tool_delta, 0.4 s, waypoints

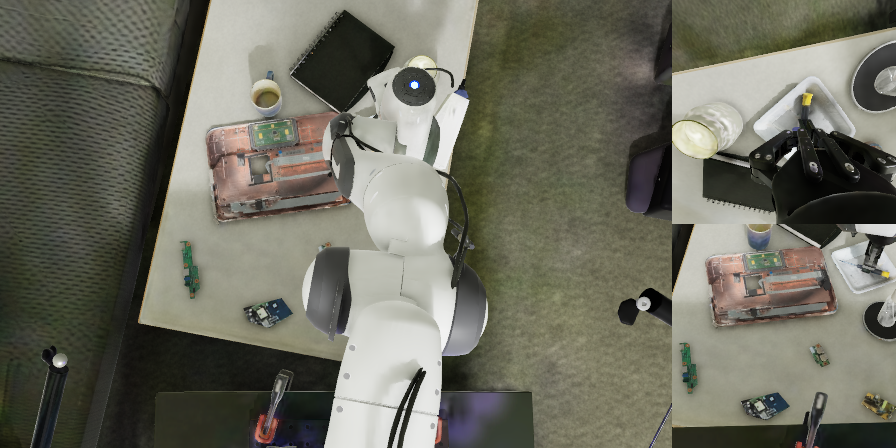R 119 1449 382, 0 100 0, -37 0 -93, 10. Camera 1470, 0 99 15, 100 0 0

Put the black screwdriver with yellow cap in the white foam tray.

R500500500500500500519
